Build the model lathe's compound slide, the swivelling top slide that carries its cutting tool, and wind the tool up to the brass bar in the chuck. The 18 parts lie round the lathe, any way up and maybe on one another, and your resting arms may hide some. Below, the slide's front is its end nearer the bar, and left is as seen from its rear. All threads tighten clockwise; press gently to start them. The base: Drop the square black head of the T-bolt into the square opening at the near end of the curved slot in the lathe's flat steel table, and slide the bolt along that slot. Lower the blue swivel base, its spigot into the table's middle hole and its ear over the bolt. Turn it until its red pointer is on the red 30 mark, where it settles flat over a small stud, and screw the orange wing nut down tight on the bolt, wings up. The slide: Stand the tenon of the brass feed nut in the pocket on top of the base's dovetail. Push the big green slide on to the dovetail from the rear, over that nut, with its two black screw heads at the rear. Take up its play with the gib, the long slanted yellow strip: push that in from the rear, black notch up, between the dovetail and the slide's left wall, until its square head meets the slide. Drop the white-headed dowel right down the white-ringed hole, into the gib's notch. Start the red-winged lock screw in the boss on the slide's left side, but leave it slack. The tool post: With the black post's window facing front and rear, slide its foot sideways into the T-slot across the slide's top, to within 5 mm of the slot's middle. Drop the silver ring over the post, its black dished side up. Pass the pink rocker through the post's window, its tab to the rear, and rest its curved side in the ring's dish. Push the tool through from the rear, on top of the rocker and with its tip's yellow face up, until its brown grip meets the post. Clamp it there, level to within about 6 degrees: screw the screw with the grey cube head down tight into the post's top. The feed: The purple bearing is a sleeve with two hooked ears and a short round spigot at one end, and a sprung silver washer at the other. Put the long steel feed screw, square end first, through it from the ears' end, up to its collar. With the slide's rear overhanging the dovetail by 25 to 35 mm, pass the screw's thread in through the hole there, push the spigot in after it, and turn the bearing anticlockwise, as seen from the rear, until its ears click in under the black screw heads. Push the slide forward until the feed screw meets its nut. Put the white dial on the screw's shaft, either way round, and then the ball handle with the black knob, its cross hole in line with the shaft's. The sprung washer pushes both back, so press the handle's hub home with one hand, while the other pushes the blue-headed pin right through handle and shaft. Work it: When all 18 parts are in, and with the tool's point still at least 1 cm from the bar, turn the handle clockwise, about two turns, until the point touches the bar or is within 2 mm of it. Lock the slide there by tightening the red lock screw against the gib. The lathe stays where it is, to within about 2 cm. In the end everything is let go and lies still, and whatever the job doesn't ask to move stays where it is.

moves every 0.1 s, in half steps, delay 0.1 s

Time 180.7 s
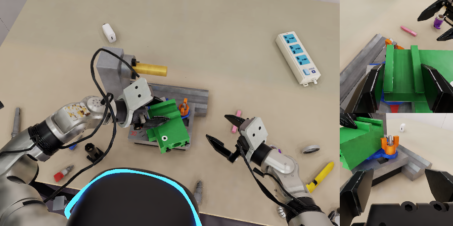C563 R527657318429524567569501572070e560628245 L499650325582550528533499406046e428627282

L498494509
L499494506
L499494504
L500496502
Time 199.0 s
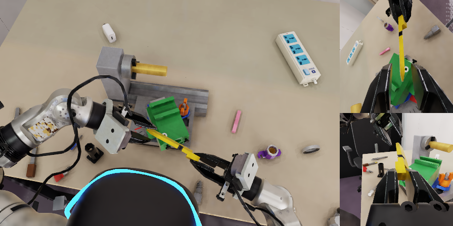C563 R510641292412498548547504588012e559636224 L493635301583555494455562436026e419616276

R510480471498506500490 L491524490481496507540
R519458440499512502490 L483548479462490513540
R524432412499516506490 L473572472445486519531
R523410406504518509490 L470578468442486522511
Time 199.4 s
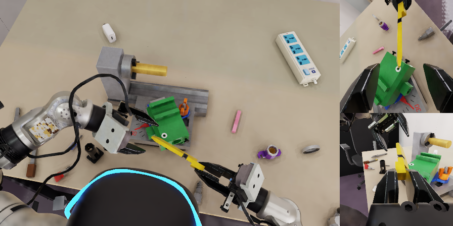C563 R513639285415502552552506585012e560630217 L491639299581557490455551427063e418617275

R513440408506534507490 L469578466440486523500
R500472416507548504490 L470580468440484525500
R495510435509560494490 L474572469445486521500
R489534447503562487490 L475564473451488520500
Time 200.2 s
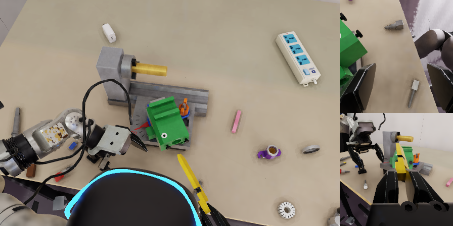C563 R515646271458503591591501542012e538628188 L484657292573562469461501408069e418621274

R454600530485516495490 L497506497
R456566529487508499490 L497504497
R467532516490500500490 L497504497
R478518501493498504490
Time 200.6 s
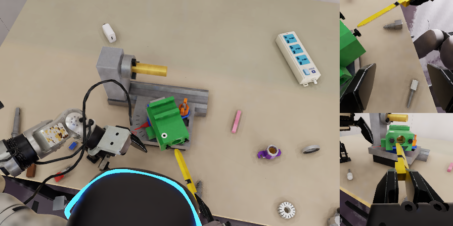C563 R511658277467508594594499533012e530639191 L484658291572562469461499408069e418621274

R484510492495496505490
R484504492497498505490
R484500492497498505490
R484500492497498505490
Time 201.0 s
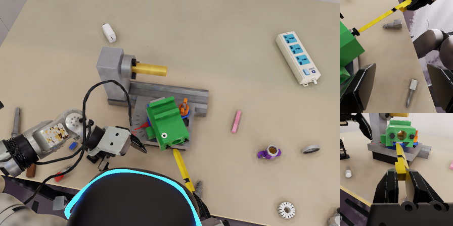C563 R510660278467510594594499533012e530640192 L484658291572562468461499408069e418621274

R488500495
R493500496
R495500497
hold
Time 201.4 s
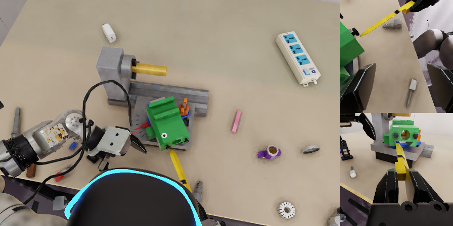C563 R509660277466510593594501534012e530639192 L484658291572562468460499408069e418621274

hold
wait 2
R495502505
R490502511
R490502511
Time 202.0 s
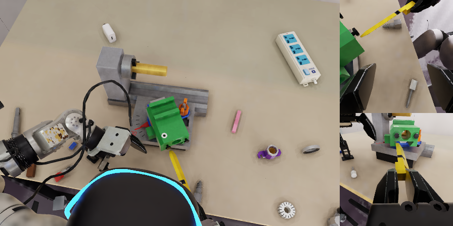C563 R508660277466510594594501534012e529639192 L484658291572562468460499408069e418621274

R494502508
R496502507
R498500509
R498500509
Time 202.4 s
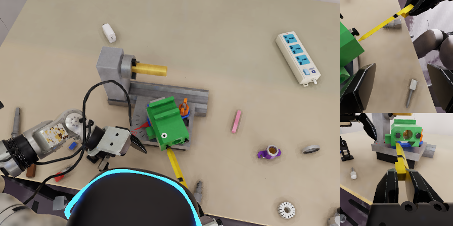C563 R507660279466511594594501534012e528641193 L484658291572562468460499408069e418621274

R496500511
R493500514
R494500516
R496498509
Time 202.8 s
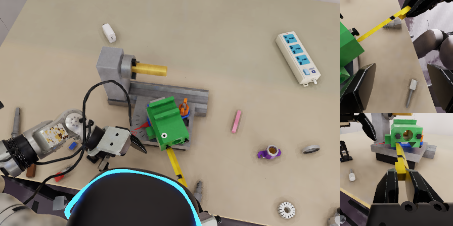C563 R506661280466511594594501534012e528642194 L484658291572562468460499408069e418621274

R497500505
hold
hold
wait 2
R496498511
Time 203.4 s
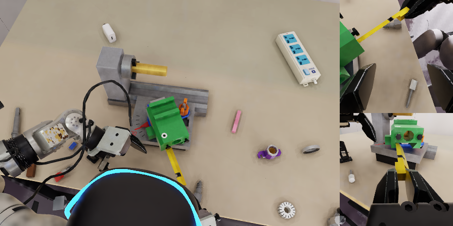C563 R506660281466511593594501534012e528643195 L484658291572562468460499408069e418621274

R491498521
R490500525
R488500526
R489500523
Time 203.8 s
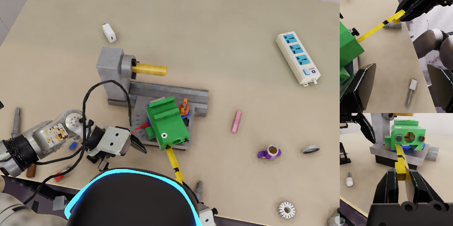C563 R505660285466510593594501534012e528645197 L484658291572562468460499408070e418621274

R491502523
R491502521
R491502521
R492502518498498500490
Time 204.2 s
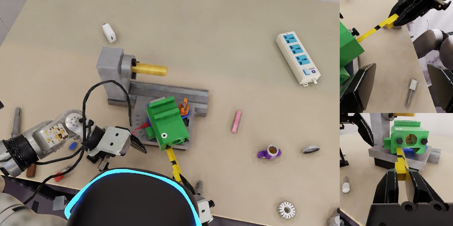C563 R503660289466511593594501534012e527648201 L484658291572562468460499408070e418621274

R495502512e508508515 Le500500500
R495502512
R496500507e513504511 Le500500500
R496502507
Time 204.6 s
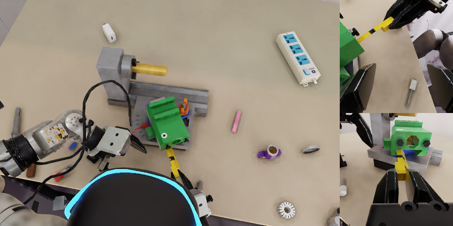C563 R502660291466511593594500535012e528649203 L484658291572562468460499408070e418621274

R497500505e514502509 Le500500500
R496500509
R495500512
R496502509e507504513 Le500500500
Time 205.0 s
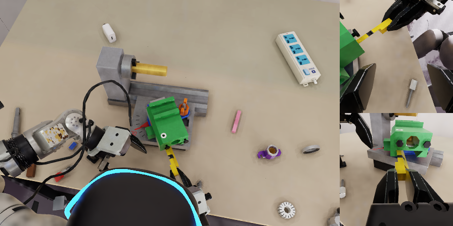C563 R502660292465511593594500535012e530650205 L484658291572562468460499408070e418621274

R496500509
R498500507
R499500504
hold
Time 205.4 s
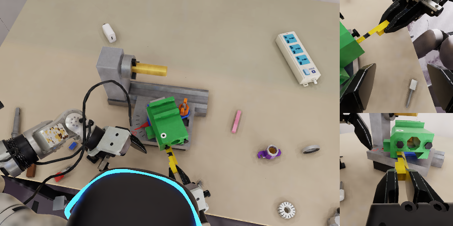C563 R501660293465511593594500535012e530650206 L484658291572562468460499408070e418621274

hold
R500500502500498502508
hold
hold
hold
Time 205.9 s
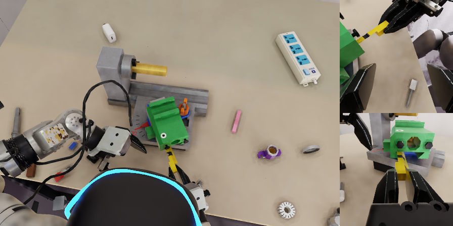C563 R501660294465511593594501535012e530651207 L484658291572562468460499408070e418621274

hold
Re507500502 Le500500500
R495498505
R497498505e511502510 Le500500500
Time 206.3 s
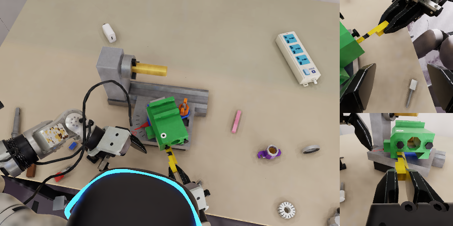C563 R501660294464511593593500536012e531651207 L484658291572562468460499408070e418621274

R494498508500502502500
R493498512
R492500516
R492500516
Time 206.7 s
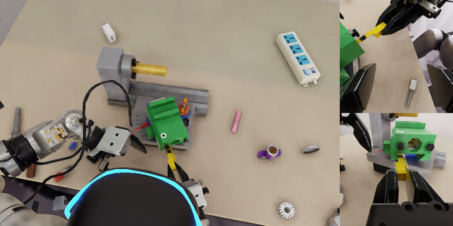C563 R500660296465510593594501535012e531651209 L484658291572562468460499408070e418621274

R494500516
R494502518
R494502518
R494500518
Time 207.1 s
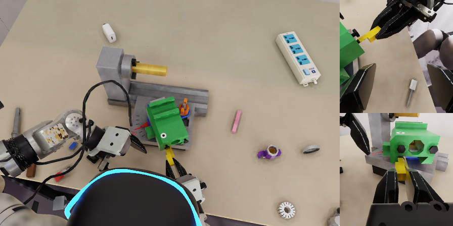C563 R499660298465510593594501535012e531653212 L484658291572562468460499408070e418621274

R496500517
R497500513
R495500514
R495498514
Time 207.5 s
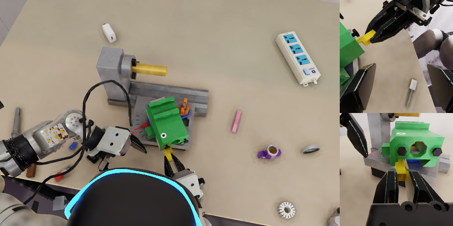C563 R499661301465510593594501535012e530653214 L484658291572562468460499408070e418621274

R496498511
R498500507
hold
hold
